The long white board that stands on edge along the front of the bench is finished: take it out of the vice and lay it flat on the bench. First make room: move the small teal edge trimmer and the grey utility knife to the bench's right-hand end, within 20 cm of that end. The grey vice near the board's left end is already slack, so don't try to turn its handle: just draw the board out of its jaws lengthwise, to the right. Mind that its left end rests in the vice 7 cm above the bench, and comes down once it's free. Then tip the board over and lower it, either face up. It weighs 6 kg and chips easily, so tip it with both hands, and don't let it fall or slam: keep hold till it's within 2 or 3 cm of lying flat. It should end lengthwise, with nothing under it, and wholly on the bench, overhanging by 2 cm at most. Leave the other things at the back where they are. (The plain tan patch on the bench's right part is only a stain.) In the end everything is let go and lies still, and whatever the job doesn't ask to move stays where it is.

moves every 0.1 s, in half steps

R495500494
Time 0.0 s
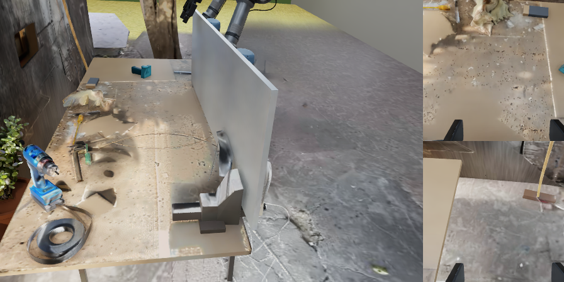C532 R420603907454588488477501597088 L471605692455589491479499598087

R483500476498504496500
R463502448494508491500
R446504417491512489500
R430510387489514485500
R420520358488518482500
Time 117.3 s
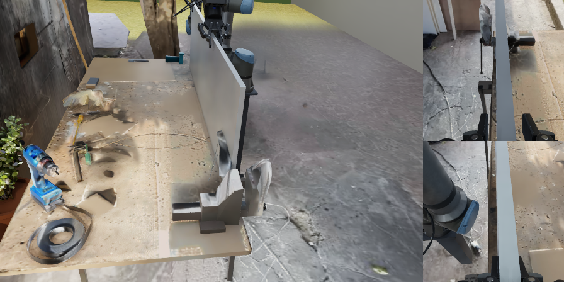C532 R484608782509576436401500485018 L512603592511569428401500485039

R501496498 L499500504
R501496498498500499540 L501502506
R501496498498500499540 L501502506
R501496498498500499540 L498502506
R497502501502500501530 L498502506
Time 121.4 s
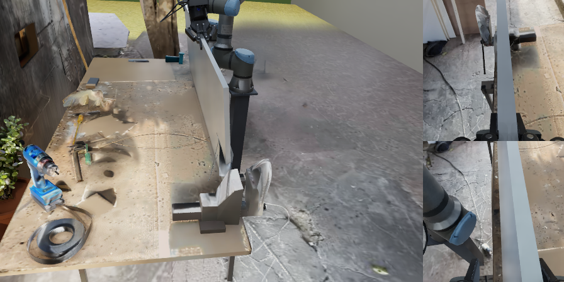C532 R476607781518575436402513486060 L500606592520567429402513485018

R481502496501498491500 L471504497502502494490
R479502495501498491500 L471504497502502494490
R479502495500500493500 L471504497500500493490
R479502495502500494500 L472504495502500494490
R476504496503500492500 L469506496503500492490
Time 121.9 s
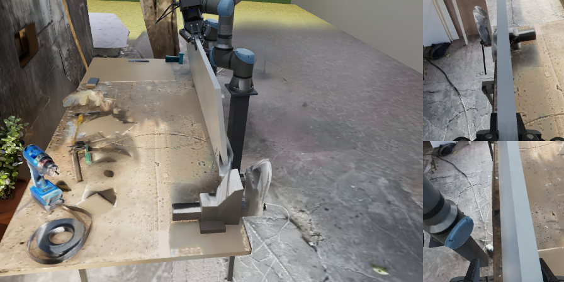C532 R471608780523574437403518486060 L495606591524567430403519485018

R479504495501498491500 L471504497502502494490
R479504495501498491500 L472506495500500493490
R479504495501498491500 L472506495500500493490
R478504497503500492500 L472506495502500494490
R481504496501500491500 L473506496502502494490
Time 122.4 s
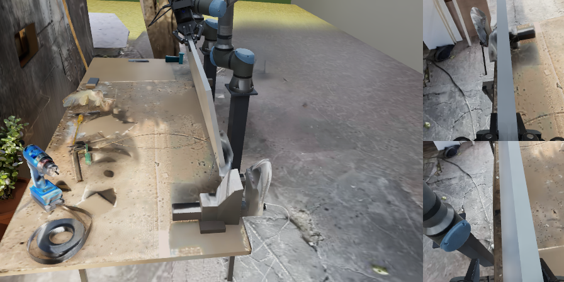C532 R466608779527573438404524486059 L489608591528566430404525485018

R476504496501500491500 L471506497502502494490
R479504495500500493500 L473506496500500493490
R479504495502500494500 L473506496500500493490
R476506496501500491500 L472508495500500493490
R478506497501498491500 L473508496502502494490
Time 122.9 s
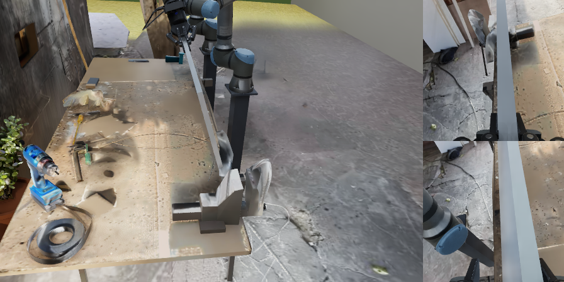C532 R460610779532572438406530487059 L483609590531565431406530486018

R479506495501498491500 L473508496502500494490
R476506496503500492500 L473508496503500492490
R477506494502500494500 L473508496500500493490
R479506495500500493500 L476508496500500493490
R477506494500500493500 L473508496500500493490
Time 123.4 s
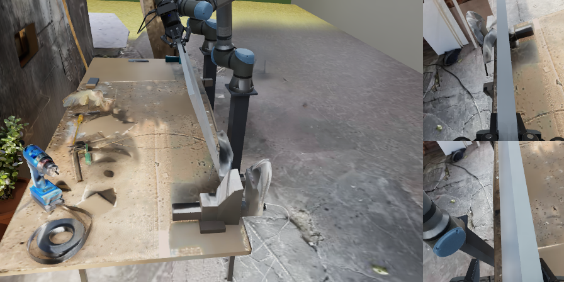C532 R455611778535571439407535487059 L478611589535564431408536486018

R479506495501500491500 L475508497502500494490
R479506495501498491500 L476508496502500494490
R476506496501498491500 L473510496500500493490
R478506497500500493500 L475510495500500493490
R479506495500500493500 L476508496500500493490
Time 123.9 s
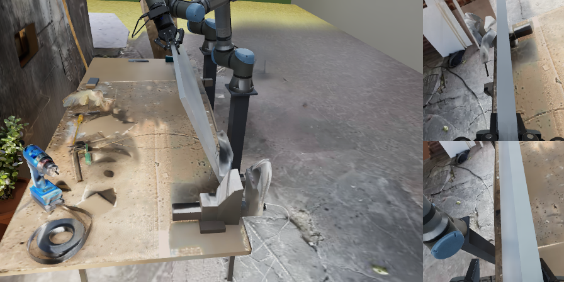C532 R450613777540569440410541487059 L472613588538562432410541486018

R476508496500500493500 L476510496503500492490
R477508494502500494500 L476508496502500494490
R478508497502500494500 L478508497500500493490
R476508496501500491500 L476510496500500493490
R478508497500500493500 L478510497500500493490
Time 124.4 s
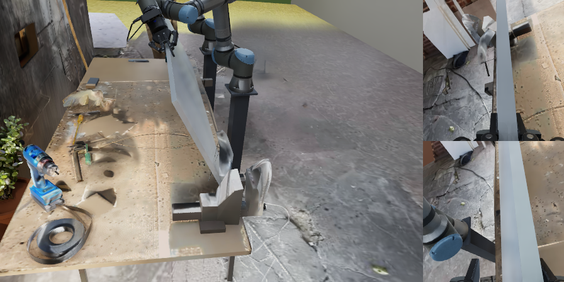C532 R444615776544567440412546487059 L467615587542561432412546487018

R476508496500500493500 L478510497500500493490
R476508496500500493500 L476510496501500491490
R477508494501500491500 L477510494500500493490
R479508495500500493500 L479510495500500493490
R476510496501500491500 L479510495500500493490
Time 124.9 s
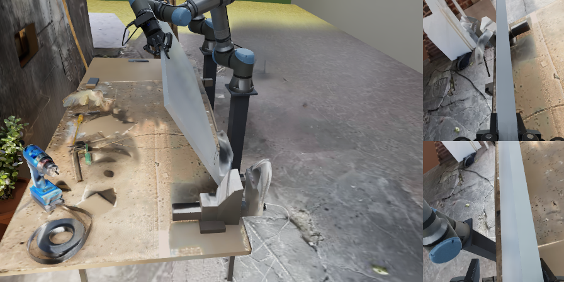C532 R439617775548565441415551488059 L462618587545559433415551488018

R478510497500500493500 L479510495500500493490
R479508495502500494500 L482508495500500493490
R481508496501500496500 L483508496500500493490
R479508495500500493500 L482508495500500493490
R485506497 L488504497
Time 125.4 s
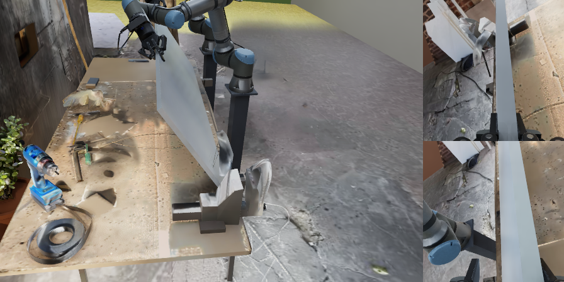C532 R435620775551563441418556488059 L457621586548557433418556488018

R487506498501500496500 L489504498501500496490
R487506498501500496500 L489504498
R485506497 L488506497501500496490
R485506497501500496500 L488504497499498494490
R488504497 L491502496
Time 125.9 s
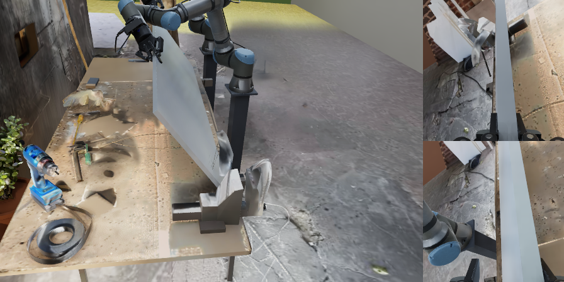C532 R432622774553562442420558489059 L454623586550556434420558489018

R488504497 L491502496
R489504498499500497500 L493502495499500497490
R489504498 L493502495
R491504499 L495500497
R492502497499500497500 L495500497
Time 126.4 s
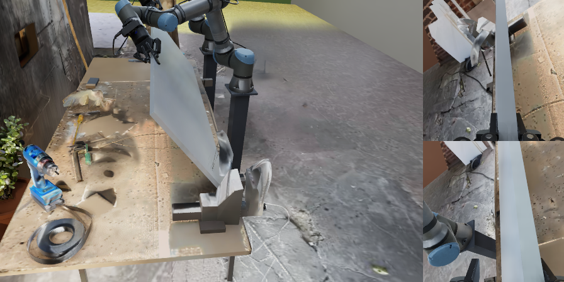C532 R430623774554561442421560489059 L452624586551555434421560489018

R493502500 L495498497499500497490
R494502498 L495498497
R494502498 L498498496
R494502498 L498498496
R494502498501500498500 L498498496
